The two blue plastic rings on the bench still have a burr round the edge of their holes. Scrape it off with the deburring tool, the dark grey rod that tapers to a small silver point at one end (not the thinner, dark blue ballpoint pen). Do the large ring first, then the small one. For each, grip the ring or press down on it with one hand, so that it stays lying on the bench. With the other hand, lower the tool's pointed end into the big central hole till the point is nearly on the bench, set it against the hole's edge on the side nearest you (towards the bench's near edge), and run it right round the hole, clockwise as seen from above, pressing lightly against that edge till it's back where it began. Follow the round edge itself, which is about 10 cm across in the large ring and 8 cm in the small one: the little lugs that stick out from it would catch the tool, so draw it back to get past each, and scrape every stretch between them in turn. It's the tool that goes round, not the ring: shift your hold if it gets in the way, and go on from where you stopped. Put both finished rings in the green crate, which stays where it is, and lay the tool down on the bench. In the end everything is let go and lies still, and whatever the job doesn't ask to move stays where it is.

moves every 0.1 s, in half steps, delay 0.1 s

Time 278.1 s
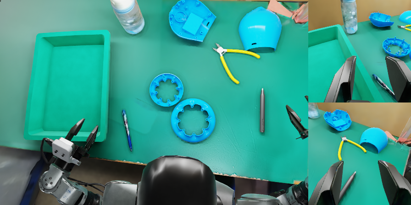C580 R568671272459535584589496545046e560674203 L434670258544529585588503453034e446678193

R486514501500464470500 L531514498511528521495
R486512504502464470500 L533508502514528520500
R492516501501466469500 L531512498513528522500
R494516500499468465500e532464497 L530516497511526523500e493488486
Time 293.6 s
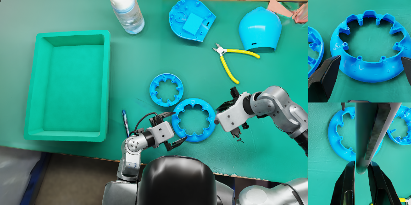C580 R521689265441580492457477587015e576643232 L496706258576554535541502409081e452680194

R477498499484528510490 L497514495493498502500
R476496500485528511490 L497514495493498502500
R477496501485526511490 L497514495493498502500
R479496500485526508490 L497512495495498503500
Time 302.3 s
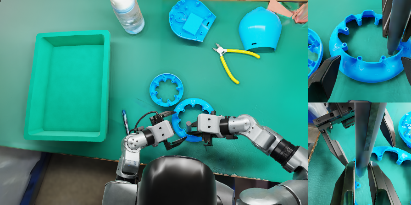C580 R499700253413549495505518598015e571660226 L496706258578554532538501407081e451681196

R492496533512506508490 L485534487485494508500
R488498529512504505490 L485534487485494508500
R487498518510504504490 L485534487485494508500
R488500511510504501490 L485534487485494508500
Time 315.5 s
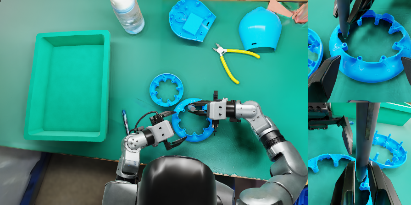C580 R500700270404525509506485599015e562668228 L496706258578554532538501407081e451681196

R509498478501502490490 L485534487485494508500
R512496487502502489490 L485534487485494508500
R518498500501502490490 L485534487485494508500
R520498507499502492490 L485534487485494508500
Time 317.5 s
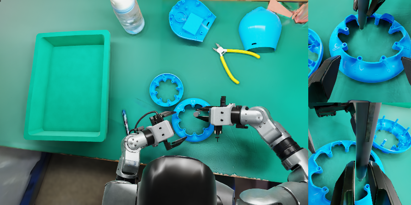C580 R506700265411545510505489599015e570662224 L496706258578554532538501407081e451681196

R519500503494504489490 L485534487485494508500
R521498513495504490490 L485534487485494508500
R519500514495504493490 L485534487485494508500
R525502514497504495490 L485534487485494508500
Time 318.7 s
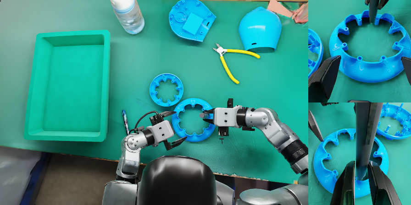C580 R511701263417555508506495600015e573658223 L496706258578554532538501407081e451681196

R485496502 L485534487485494508500
R485496502496502499490 L485534487485494508500
R490496502 L485534487485494508500
R495498503 L485534487485494508500
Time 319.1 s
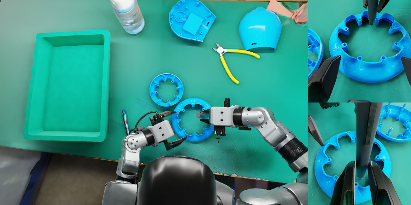C580 R509701263417556507506497600015e573658224 L496706258578554532538501407081e451681196

R499498504 L485534487485494508500
R500498506 L485534487485494508500
R502498504 L485534487485494508500
R502498504 L485534487485494508500
R502498504 L485534487485494508500
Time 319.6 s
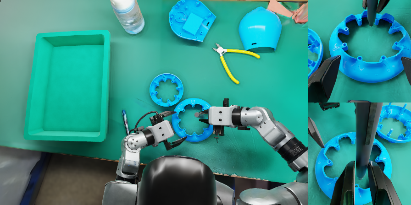C580 R508700263417556506506498600015e573658225 L496706258578554532538501407081e451681196

R502500504 L485534487485494508500
L485534487485494508500
L485534487485494508500
L485534487485494508500
R498500493496500502490 L485534487485494508500
R495500488493500505490 L485534487485494508500
R499500480490500505490 L485534487485494508500
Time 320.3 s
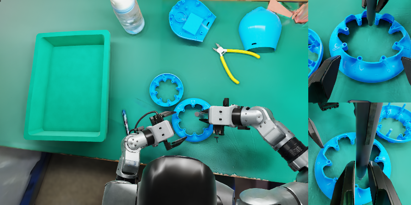C580 R508700263417556507507498600015e573658225 L496706258578554532538501407081e451681196

R504502474490498502490 L485534487485494508500
R513498477492498501490 L485534487485494508500
R517498483493498502490 L485534487485494508500
R518500489 L485534487485494508500
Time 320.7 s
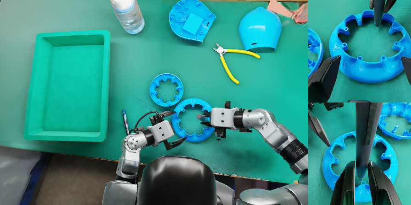C580 R510701260417556504507503600015e574657223 L496706258578554532538501407081e451681196

R515502489 L485534487485494508500
R510506485497500500490 L485534487485494508500
R504506480 L485534487485494508500
R500506479494500498490 L485534487485494508500
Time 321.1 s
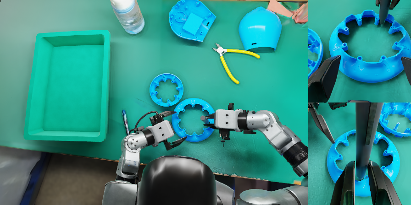C580 R512700259416554504507504600015e575656222 L496706258578554532538501407081e451681196

R499506477494498498490 L485534487485494508500
R495504482490498499490 L485534487485494508500
R494502489490498502490 L485534487485494508500
R487504499487498502490 L485534487485494508500
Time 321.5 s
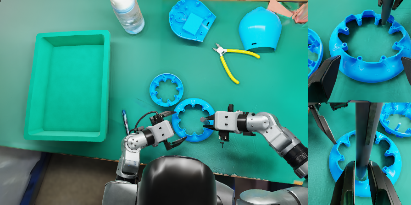C580 R511700258416554504508505600015e575656222 L496706258578554532538501407081e451681196

R481502507489498504490 L485534487485494508500
R478502504490500505490 L485534487485494508500
R478504491489500506490 L485534487485494508500
R483502480489500506490 L485534487485494508500
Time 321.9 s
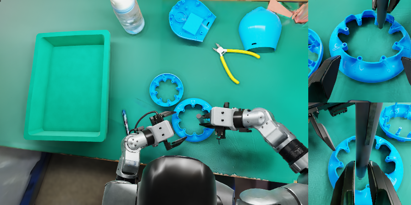C580 R508700259415552500507510599015e573658224 L496706258578554532538501407081e451681196

R487502475492500506490 L485534487485494508500
R497500470493500505490 L485534487485494508500
R505500467495500506490 L485534487485494508500
R507500471498500506490 L485534487485494508500
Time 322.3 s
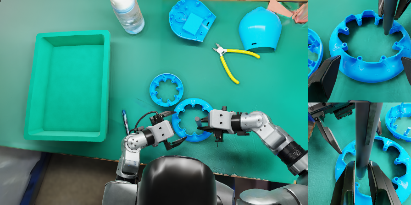C580 R507700256414550499507515599015e573658222 L496706258578554532538501407081e451681196

R503500479498500506490 L485534487485494508500
R496502480 L485534487485494508500
R487504481 L485534487485494508500
R483504480497496503490 L485534487485494508500
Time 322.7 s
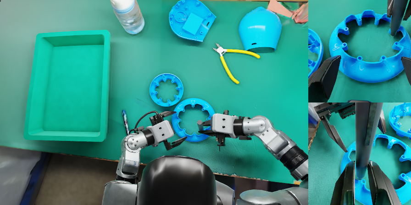C580 R507700253412548500508515598015e574658220 L496706258578554532538501407081e451681196

R482504481 L485534487485494508500
R488502492497498503490 L485534487485494508500
R494500500496498504490e493514496 L485534487485494508500
R497498513496500507490 L485534487485494508500
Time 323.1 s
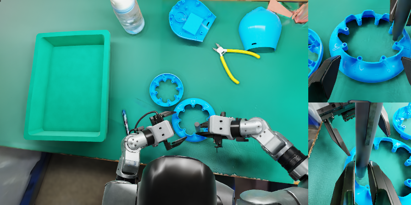C580 R505700252411547498507516598015e573659220 L496706258578554532538501407081e451681196

R500500527496502507490 L485534487485494508500
R494502519498502509490 L485534487485494508500
R482498511499502513490 L485534487485494508500
R479498497499500513490 L485534487485494508500
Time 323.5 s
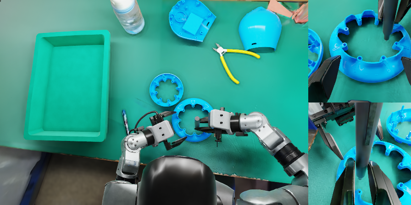C580 R504700256409542499507518598015e571662221 L496706258578554532538501407081e451681196

R477498490498500511490 L485534487485494508500
R483500477499500510490 L485534487485494508500
R488502468501500508490 L485534487485494508500
R490502469502498507490 L485534487485494508500
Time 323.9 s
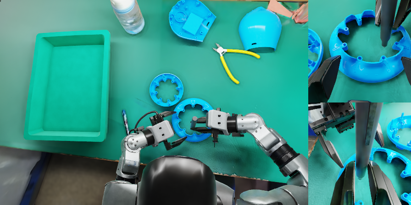C580 R501700255407537500508519598015e570664220 L496706258578554532538501407081e451681196

R489500477502498507490 L485534487485494508500
R485502484 L485534487485494508500
R480502490 L485534487485494508500
R478502494 L485534487485494508500
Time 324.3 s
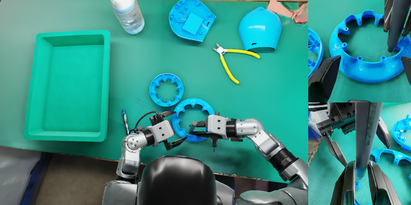C580 R500700253406534501508518598015e570665218 L496706258578554532538501407081e451681196

R480502496500498503490 L485534487485494508500
R491502498 L485534487485494508500
R501502499500498506490 L485534487485494508500
R506500502500498506490 L485534487485494508500
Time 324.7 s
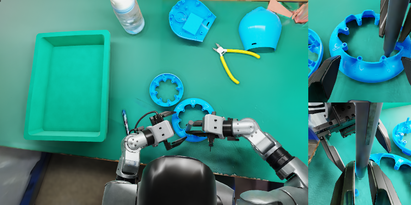C580 R498700254406533502508517598015e568666219 L496706258578554532538501407081e451681196

R507498507502498507490 L485534487485494508500
R507496507502500507490 L485534487485494508500
R509494508502500507490 L485534487485494508500
R504496504 L485534487485494508500
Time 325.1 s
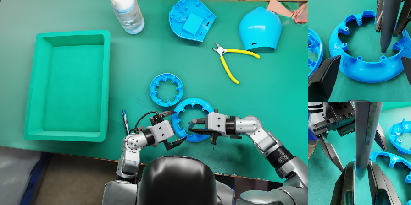C580 R500700255405530502507516598015e568666219 L496706258578554532538501407081e451681196

L485534487485494508500
R497498495 L485534487485494508500
R497498495 L485534487485494508500
R497498495 L485534487485494508500
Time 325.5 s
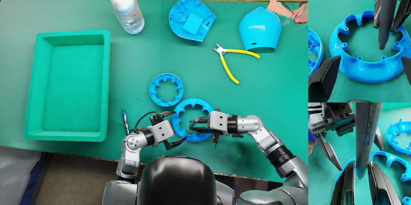C580 R501700256404529503507516598015e568666219 L496706258578554532538501407081e451681196

R497498495 L485534487485494508500
R497500495 L485534487485494508500
R498500496 L485534487485494508500
R498500496 L485534487485494508500
L485534487485494508500
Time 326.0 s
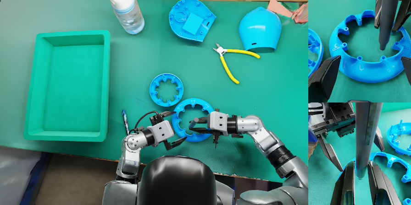C580 R500699256404529502507516598015e568666219 L496706258578554532538501407081e451681196

L485534487485494508500
L485534487485494508500
L485534487485494508500
R503478505 L493514493492496503500
R505454512 L500496500500498500500
R511442523501502499490 L499486499
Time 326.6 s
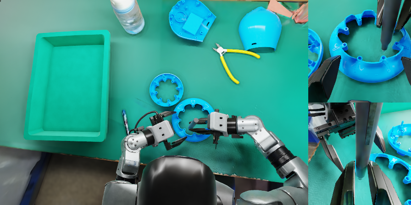C580 R500698255404528501506517598015e569666219 L496706258578554532538501408081e451681196

R513440533504504498490 L497478495499500501500
R516458536504508498490 L502478491500506503467
R518472534504510498490 L506484490499510504467
R518482534504510496490 L511492488498510506478
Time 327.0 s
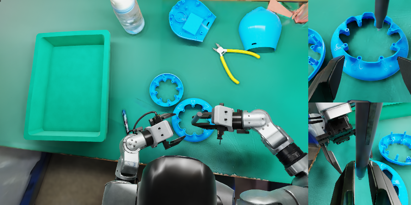C580 R503690260404529504509516598015e572661221 L496704257577556532538500408062e451681196

R519484536505510494490 L513492488498512506494
R518486532504508496490 L512494489499510507500
R519488533505510497490 L512496489499510507500
R521492537505510497490 L513498488499510507500
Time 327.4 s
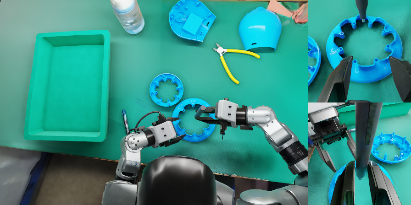C580 R505687264405531508513514598015e573659222 L497702256576559527533500406048e450681199

R525494541505512494490 L515498486499512507500
R525494541505512494490 L515500486498512509500
R525494538505512494490 L515500486498512509500
R524494540505514494490 L512500487496512507500
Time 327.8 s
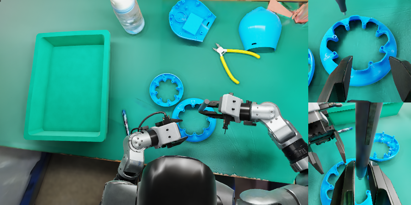C580 R508687269406533513518512598015e573659223 L499702254575563522527501404048e449682201

R525494541505514494490 L512498487498512506500
R525494541507514495490e496502504 L512498487499512507500e507506514
R527494542507512495490e496504504 L513498488499512507500e508506515
R527494539508512494490 L512500489498510509500
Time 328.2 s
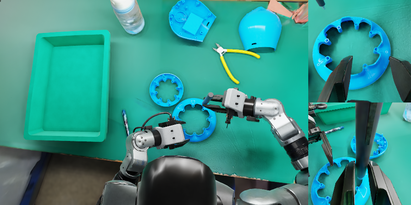C580 R511686274408534520525510596015e573658224 L501702252573566516520501402048e449683204

R526498537504512493490 L512500489499510507500
R523494534505510494490 L511500488498508506500
R522494533505510494490 L509500490498508506500
R520494529505510494490 L508498491499508504500
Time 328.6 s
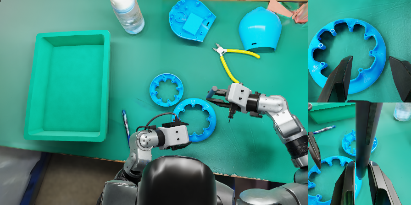C580 R513686278410536525529508595015e572659224 L503702251572569511516500401048e450683207

R520494529505508494490 L508500491500508506500
R520494529507508495490 L507500493500506506500
R519496527507508495490 L507500493499506504500
R516494525505508497490 L505500494499506504500
